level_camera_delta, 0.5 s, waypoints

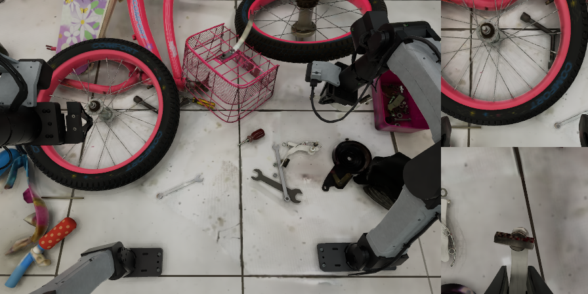R 289 590 343, -25 97 5, 22 0 98, 15. L -299 415 190, -1 89 45, 100 0 2, 98. Camera 719, 0 95 32, 100 0 0

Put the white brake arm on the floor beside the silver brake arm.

R419558462498456498485
